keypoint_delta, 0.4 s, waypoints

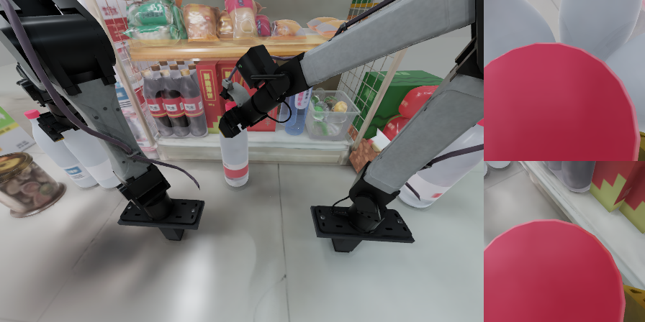R -33 281 481, -54 70 46, 65 0 76, 75. L -556 292 500, -57 73 39, 57 1 82, 74. Camera 549, -2 67 74, 100 4 0

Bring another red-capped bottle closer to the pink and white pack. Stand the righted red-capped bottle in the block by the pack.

R508521494530506525478506465 L506515491480503466526503534
